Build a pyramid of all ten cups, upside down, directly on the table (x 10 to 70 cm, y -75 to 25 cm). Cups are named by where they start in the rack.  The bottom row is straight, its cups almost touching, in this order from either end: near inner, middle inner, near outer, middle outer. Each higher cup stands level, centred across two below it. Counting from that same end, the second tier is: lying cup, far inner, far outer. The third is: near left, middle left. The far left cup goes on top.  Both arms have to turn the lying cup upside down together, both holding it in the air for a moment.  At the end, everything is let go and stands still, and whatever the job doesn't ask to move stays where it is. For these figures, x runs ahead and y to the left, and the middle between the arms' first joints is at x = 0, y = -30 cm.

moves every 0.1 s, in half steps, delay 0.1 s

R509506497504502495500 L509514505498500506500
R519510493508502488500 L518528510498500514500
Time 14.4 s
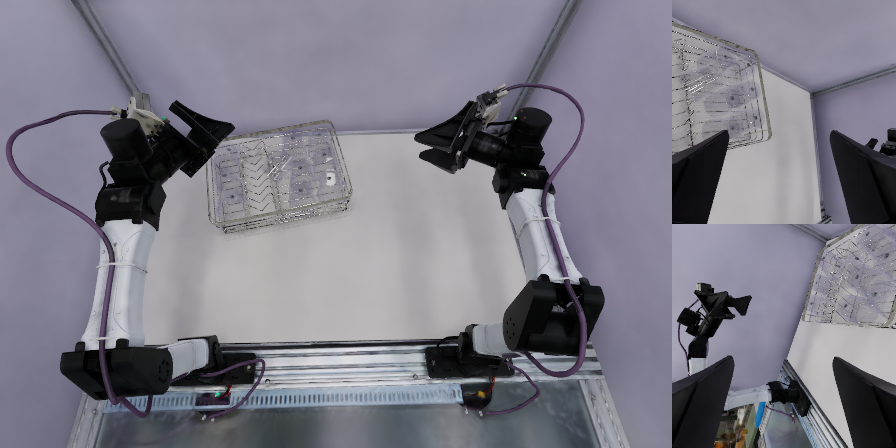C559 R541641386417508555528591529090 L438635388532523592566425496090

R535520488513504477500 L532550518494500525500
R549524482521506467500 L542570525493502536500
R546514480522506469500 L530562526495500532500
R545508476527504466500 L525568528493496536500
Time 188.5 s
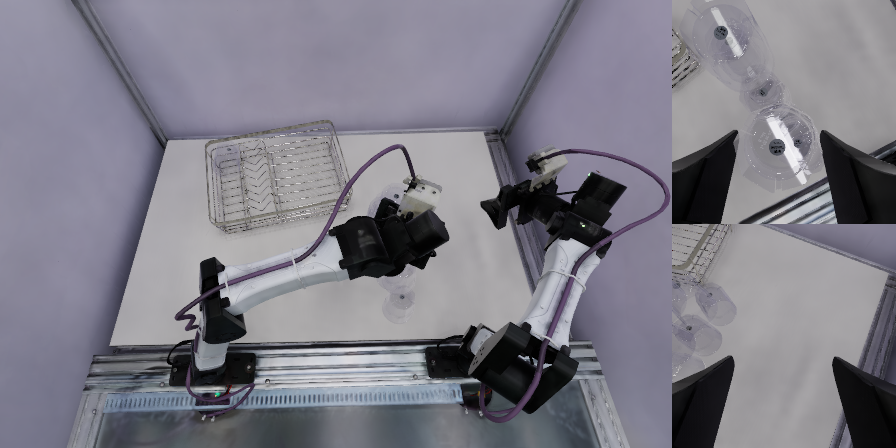C559 R586665371458534584589500545090 L533668347535560572589504454072

L511470505503500489490
L505490504
hold
L496506499
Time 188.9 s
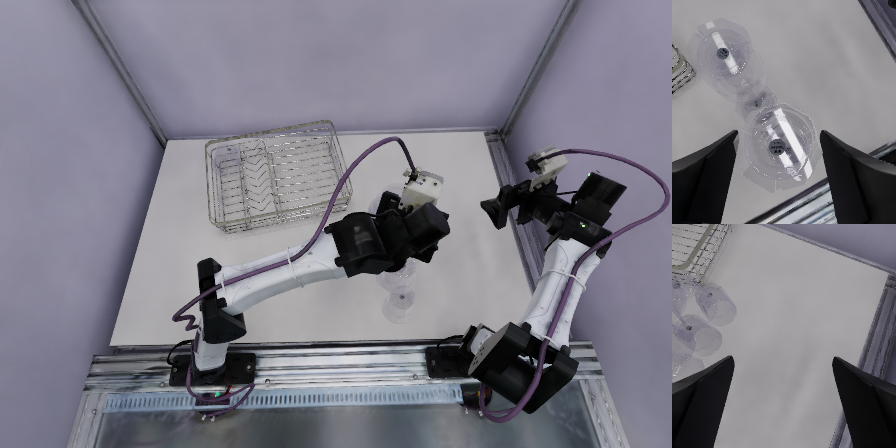C559 R586665371458534584589500545090 L536663348539556573589499454072

L494508498
L494508498
L494508498
L496506499
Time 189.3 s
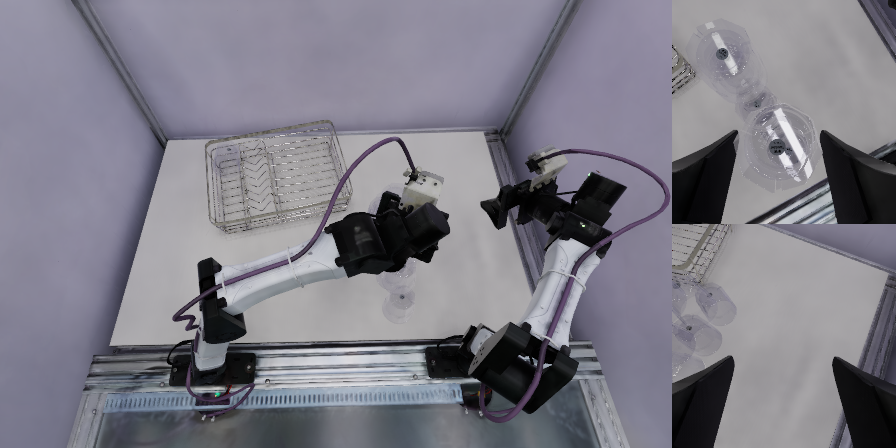C559 R586665371458534584589500545090 L536664348538556573589499454072

L496500499
L496498499
L496496499
L498496499
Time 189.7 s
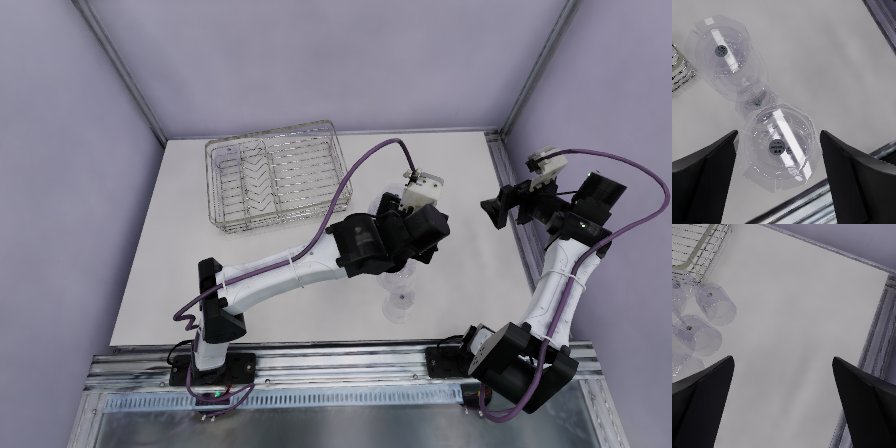C559 R586665371458534584589500545090 L535665348538557573589500454072

L498494499
L498494499
L498498508498500506490
L499502518499500510490
L499510523498500512490
L504526520498500512490
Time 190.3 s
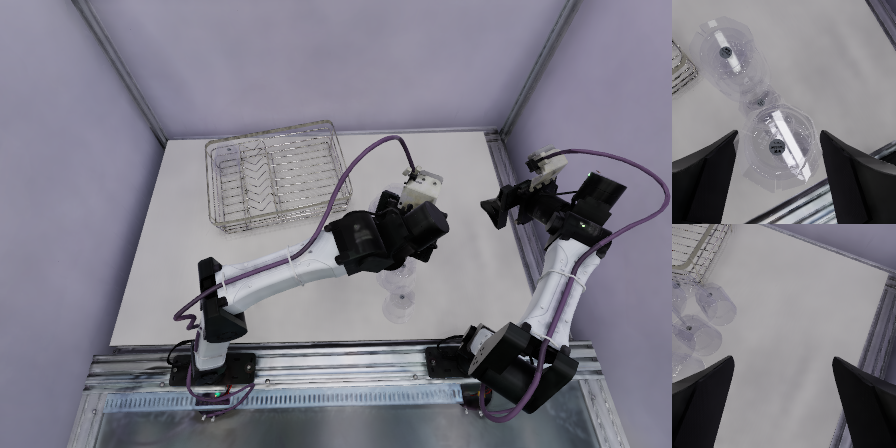C559 R586665371458534584589500545090 L535662350537557573589501454072

L505544512496500513490
L506544506497502511490
L505538504497502510490
L505540506498500508490
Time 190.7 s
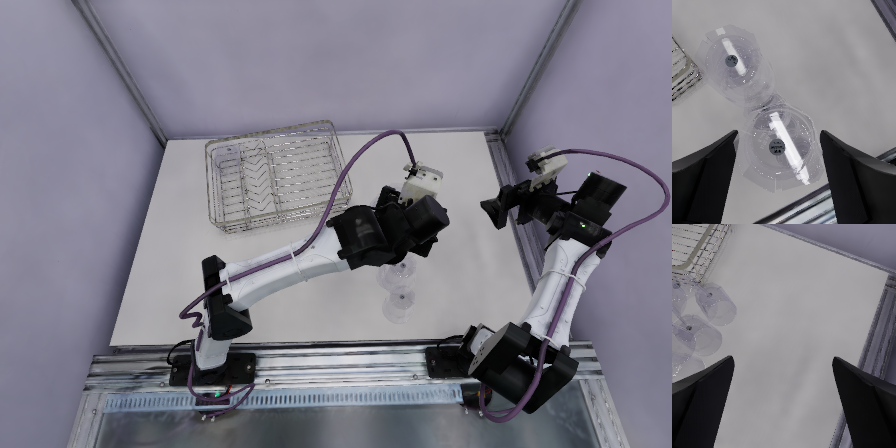C559 R586665371458534584589500545090 L534665351536559573589503454072

L506540506498500506490
L508538507
L509528505
L509516505
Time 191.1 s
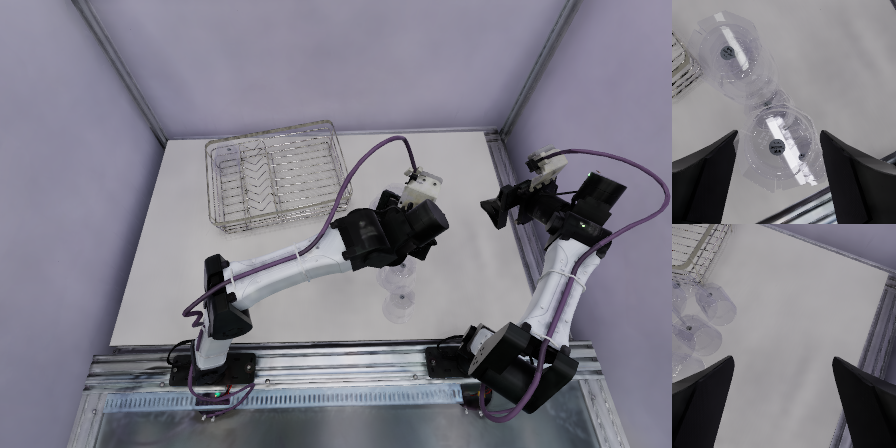C559 R586665371458534584589500545090 L534670352533561572589506454072

L510506503
L510504503
L506506502
L506506502
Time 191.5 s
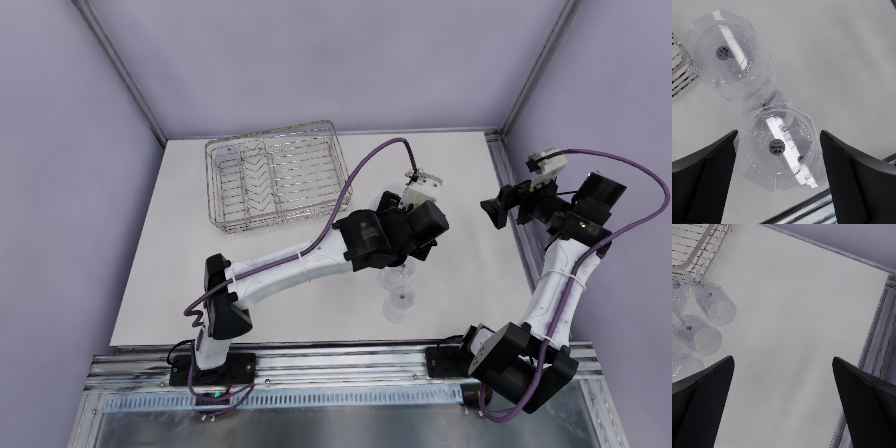C559 R586665371458534584589500545090 L535670352534560572589505454072

L504508501
L502506501
L502506501
L502506501
L502506501
L502506501
L500506500
L500506500
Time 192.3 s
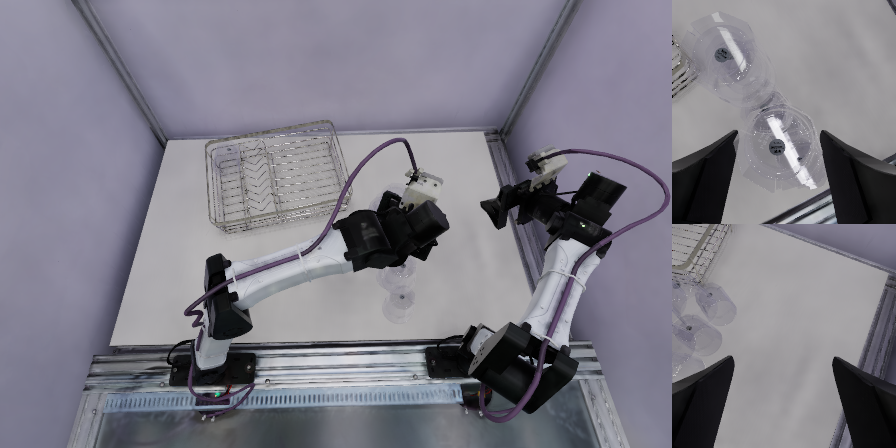C559 R586665371458534584589500545090 L535670352534560572589505454072

L500504500
hold
hold
hold
hold
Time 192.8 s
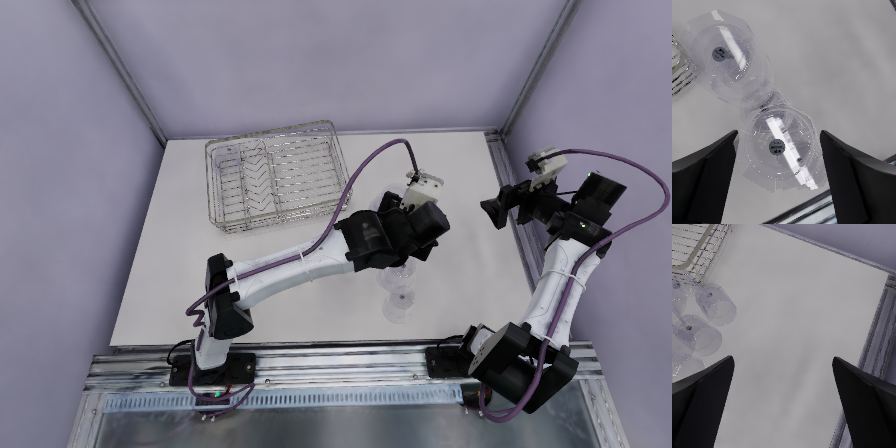C559 R586665371458534584589500545090 L535671352534560572589505454072

hold
L500500500500500500518
L500500500500500500518
L500500500500500500517
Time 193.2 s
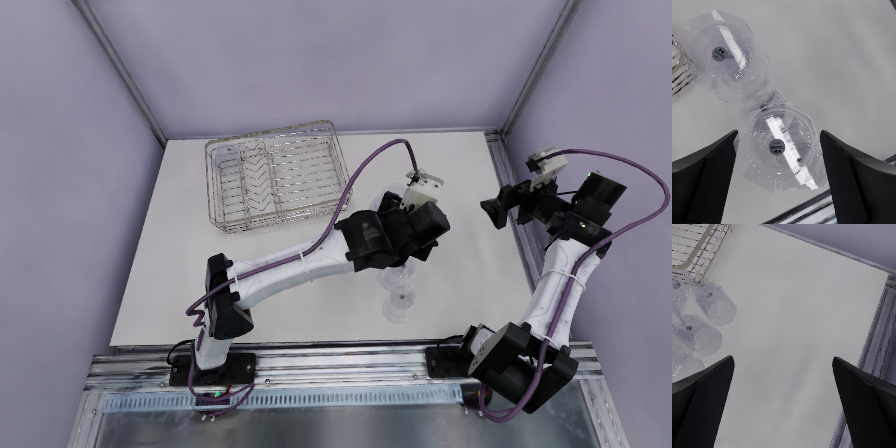C559 R586665371458534584589500545090 L535671352534560572589505454086

hold
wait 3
L497478497505500497500
L495454494510502495500
L494414492517502491500
